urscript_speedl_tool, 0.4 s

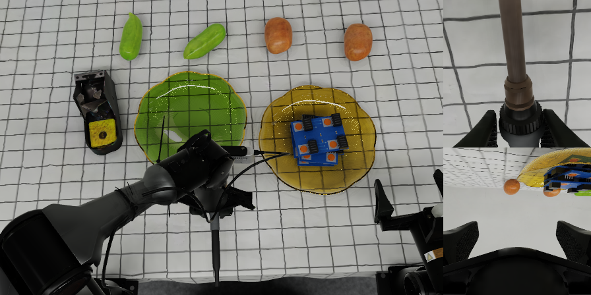R 299 730 190, -12 26 96, -99 5 -14, 100. L -55 795 154, -2 99 -16, 100 1 -3, 26. Camera 861, -5 94 34, 100 5 0

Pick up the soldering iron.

speedl(in_tool([0.000, 0.000, 0.000, 0.00, 0.00, 0.00]), a=5) # right
rq_move(0) # right
speedl(in_tool([-0.001, 0.039, 0.000, 0.08, 0.01, 0.69]), a=5) # left
rq_move(255) # left
